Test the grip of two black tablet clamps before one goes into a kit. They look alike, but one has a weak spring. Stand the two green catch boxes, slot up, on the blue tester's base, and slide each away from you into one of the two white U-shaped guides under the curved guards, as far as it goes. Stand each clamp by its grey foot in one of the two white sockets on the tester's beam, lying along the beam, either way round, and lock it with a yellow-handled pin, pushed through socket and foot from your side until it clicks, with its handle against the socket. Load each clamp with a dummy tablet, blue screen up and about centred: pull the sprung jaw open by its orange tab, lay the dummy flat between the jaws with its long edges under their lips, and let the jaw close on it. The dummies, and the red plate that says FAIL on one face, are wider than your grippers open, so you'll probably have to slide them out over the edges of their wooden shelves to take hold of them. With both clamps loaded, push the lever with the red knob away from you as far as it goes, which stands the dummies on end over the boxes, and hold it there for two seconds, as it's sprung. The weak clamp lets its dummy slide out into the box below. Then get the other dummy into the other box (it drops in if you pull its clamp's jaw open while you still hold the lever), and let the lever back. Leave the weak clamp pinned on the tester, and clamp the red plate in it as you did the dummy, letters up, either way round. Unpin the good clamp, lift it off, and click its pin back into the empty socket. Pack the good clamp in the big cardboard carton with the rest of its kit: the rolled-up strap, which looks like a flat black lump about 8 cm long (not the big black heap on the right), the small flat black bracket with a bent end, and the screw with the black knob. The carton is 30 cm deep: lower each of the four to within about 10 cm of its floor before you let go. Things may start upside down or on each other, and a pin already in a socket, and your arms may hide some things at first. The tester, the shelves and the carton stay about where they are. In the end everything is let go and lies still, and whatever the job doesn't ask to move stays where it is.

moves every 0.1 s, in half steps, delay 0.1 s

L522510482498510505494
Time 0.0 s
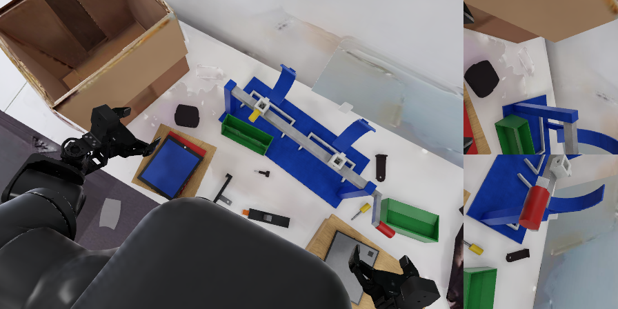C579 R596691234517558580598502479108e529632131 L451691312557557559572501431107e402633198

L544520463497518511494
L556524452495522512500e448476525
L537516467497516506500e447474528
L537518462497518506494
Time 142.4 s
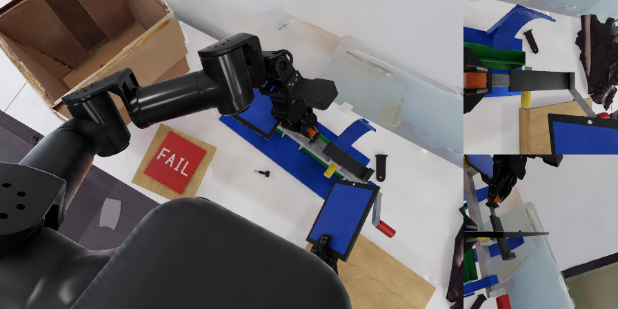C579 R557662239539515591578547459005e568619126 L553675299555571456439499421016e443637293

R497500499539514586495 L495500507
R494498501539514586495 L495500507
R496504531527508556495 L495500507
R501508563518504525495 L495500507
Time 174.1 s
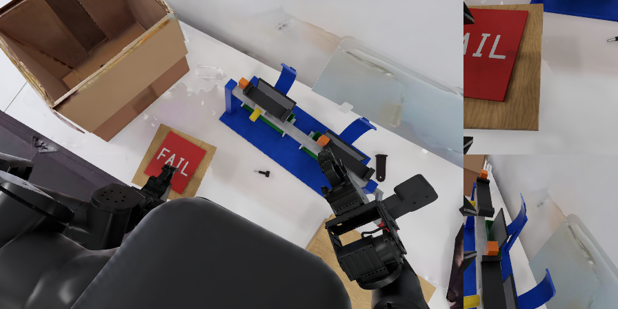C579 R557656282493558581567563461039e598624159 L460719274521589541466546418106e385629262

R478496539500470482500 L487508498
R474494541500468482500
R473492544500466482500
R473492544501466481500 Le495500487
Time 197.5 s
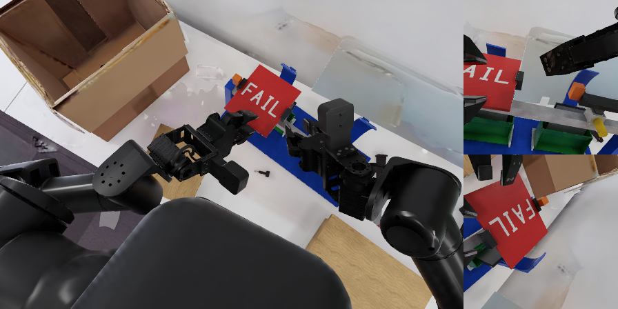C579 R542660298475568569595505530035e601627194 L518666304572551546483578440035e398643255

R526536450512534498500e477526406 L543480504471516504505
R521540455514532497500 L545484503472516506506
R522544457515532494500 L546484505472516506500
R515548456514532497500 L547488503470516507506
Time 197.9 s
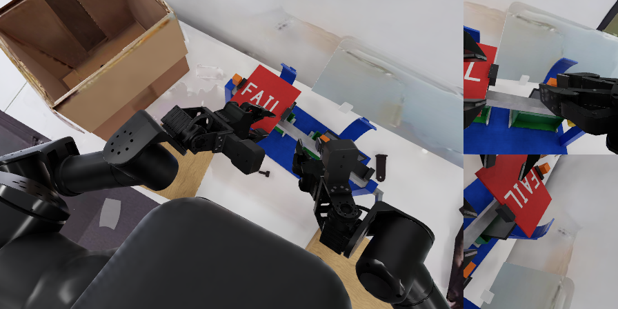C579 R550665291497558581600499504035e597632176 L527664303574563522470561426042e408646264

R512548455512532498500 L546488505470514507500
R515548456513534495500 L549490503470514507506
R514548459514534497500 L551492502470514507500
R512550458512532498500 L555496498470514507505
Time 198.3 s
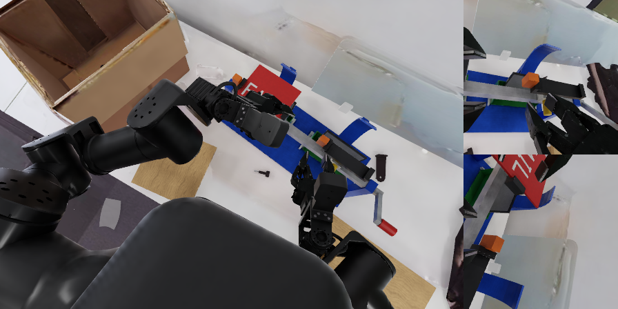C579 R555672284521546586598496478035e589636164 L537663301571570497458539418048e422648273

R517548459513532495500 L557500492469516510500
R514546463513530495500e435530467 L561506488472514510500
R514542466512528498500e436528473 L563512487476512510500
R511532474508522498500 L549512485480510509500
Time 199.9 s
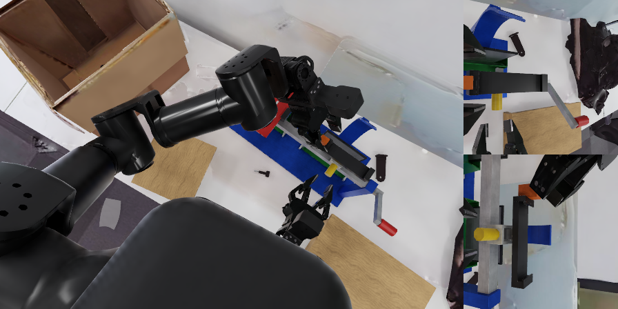C579 R562686271558526577580499440035e568646156 L563669293557570457440500420051e454642285

L497502504
L497502504
hold
hold
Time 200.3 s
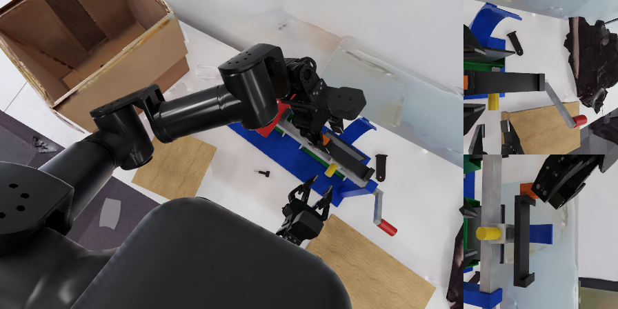C579 R562687271558526577580499440035e568646156 L563669293557570457440500420051e454641287

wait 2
R515498519500502500500 L507516492
R532498540 L517532482
R539494547 L521534475
R536496542 L519530476
R519498524 L519526481e511494503
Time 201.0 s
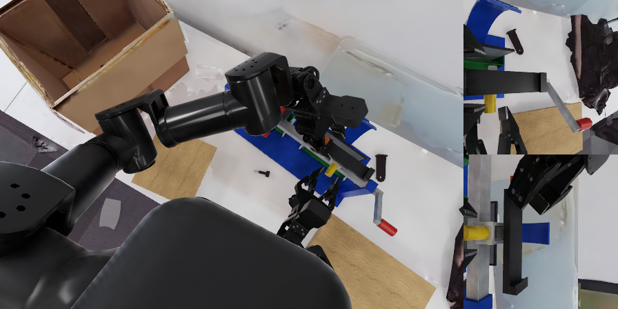C579 R567687277558526577580499440035e568647159 L566675290557570457440500420051e456642285

R507496510 L519526481e513492507
L508514494
L503504496
R501500502501500502464 L504496498500500500470
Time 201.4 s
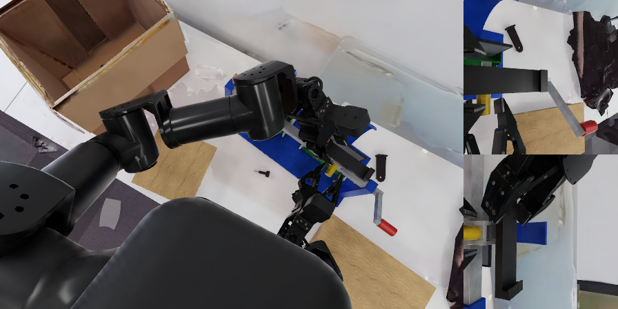C579 R569687279559526577580499439035e569648161 L569679288556571457440499420051e457641286

R501500502501500502464 L504498498500500500470
R503498501500500500477 L501498497500502500480
R503500501500500500484 L501498497500502500491
R503500501500500500484 L501498497500500500491
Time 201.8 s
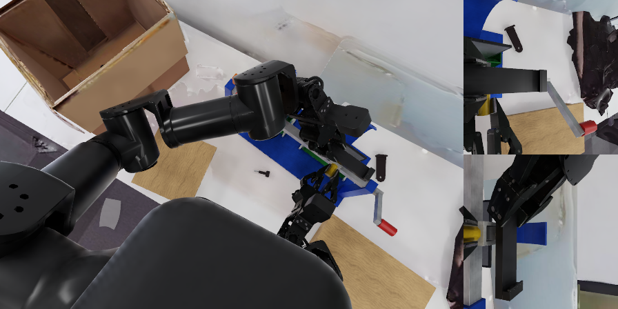C579 R569687279558526577580500440016e569648161 L569679288556571457440499420032e457641286

R503500501500500500484 L502500499500500500491
R498500496 L501500497
R493500490
R488500481
R482500475
R479500473e483496477 Le499488514
R479500473e482496478 Le498486517
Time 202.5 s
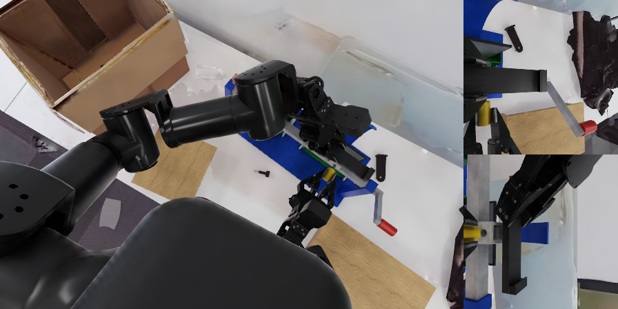C579 R566686276558526577580499440016e568647159 L569679288556571457440499420032e457641286

R483502477
R488500481
R488500486
R491500487
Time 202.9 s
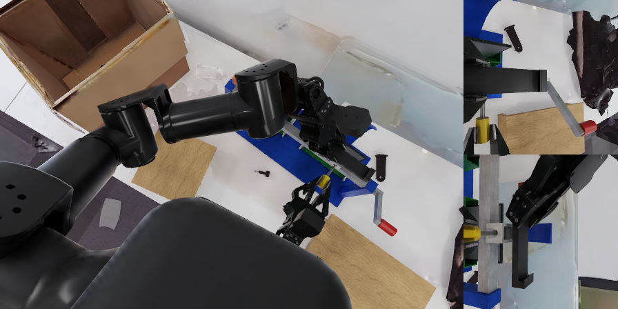C579 R563687272558526577580499440016e566647155 L569679288556571457440499420032e457639288

R492498489 Le498490513
R492498489 Le499488514
R493500490
R493500490
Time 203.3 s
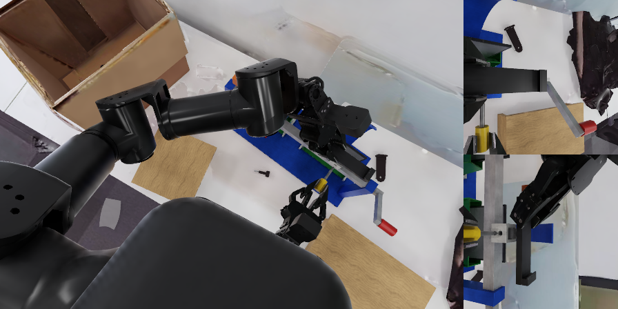C579 R561687269558526577580500440017e565646154 L569679288556571457440499420032e456638289

R496500493
R498500496
hold
hold
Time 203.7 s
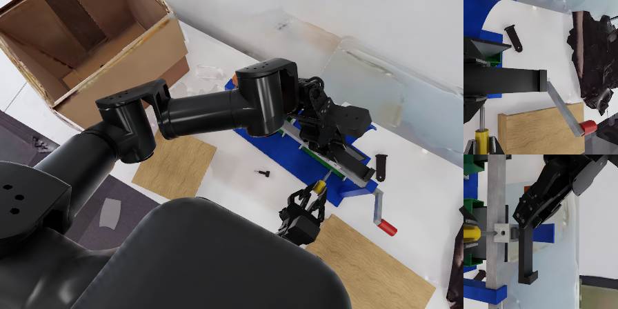C579 R561687269558526577580500440017e565646153 L569679288556571457440499420032e456638290

L500482500
L500464500
R503498505 L502440499
R508496511502500499490 L502426499
R507496510 L503444501
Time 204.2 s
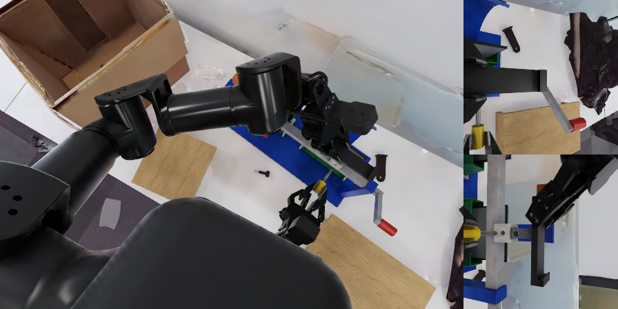C579 R561686269558526577580499440017e565646153 L569671287555571457440498420032e456636291

R506498506 L480460522503494501490
R502500504 L455464531503490505490
L449460536505488504490e459482526
R506500506 L446468535505488504490
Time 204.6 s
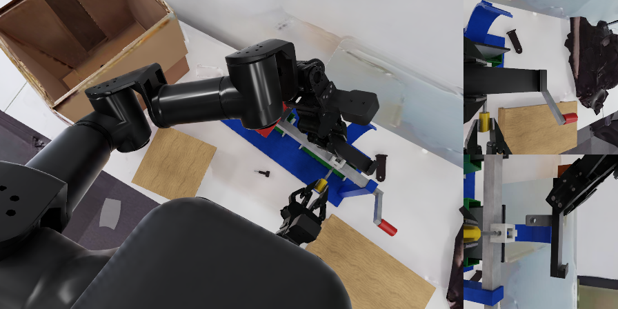C579 R561686270558525577580499440017e566646154 L563663290555573459443497418032e453634295

R507500510 L440478541506486506490
R510500511 L437484540503486505490
R506500508 L459488526502492504490
R507500510 L458490527502490504490
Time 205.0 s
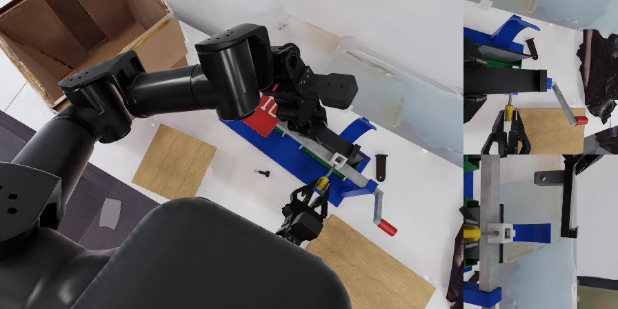C579 R563686271558525577580500440017e566646155 L552659296555576466450497413032e444631298

R509500513 L446486531503488505490
R512500514 L436486541504486507490
R510498511 L459490526502492504490
R511498512 L458490527502490504490
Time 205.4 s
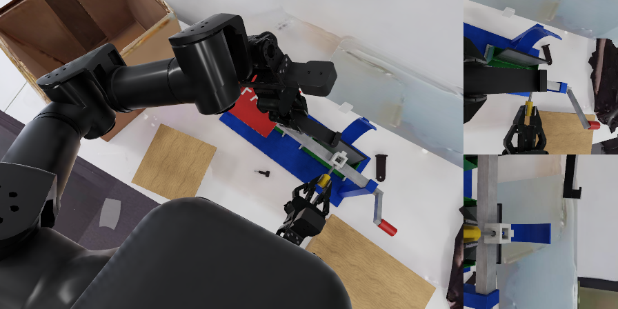C579 R564686273558526577580500440017e566647156 L541657302554579471457496410032e436629299

R513498516 L444488532503488505490
R515498519 L436486541504486507490
R511498512 L458490527503490505490
R510498511 L458490527502490504490
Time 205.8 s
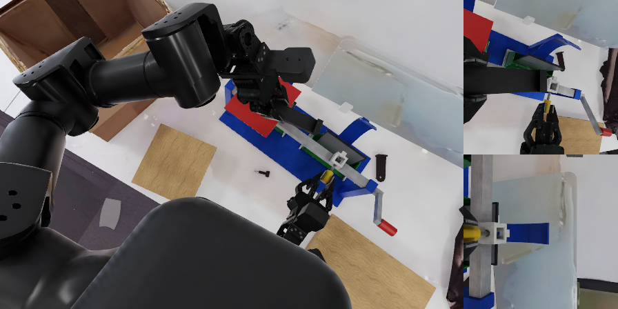C579 R566686275558526577580500440017e567647158 L531656307552582475463495407032e428627300

R512498514 L444488532503488505490
R513498516 L434486542504484507490
R510498511 L458488527504490503490
R507498510 L458490527504490503490
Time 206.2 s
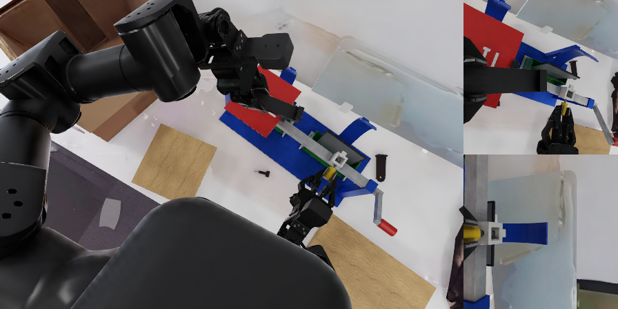C579 R567686277558526577580500440017e567648159 L520654312551584481471495404032e421624300

R508496511e493504504 L444488532503488505490
R511496512 L435486539504486507490
R508496507 L458490527503490505490
R505498504 L456490528503490505490
